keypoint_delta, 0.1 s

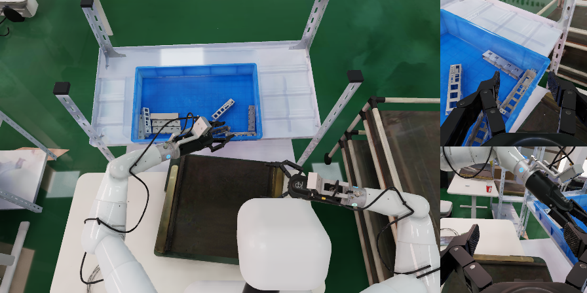R 125 824 332, -97 9 23, 21 -18 96, 99. L 24 912 576, 78 33 53, 54 7 -84, 60. Camera 1363, -1 88 48, 100 1 0

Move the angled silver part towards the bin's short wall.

L503504527494509511480508512
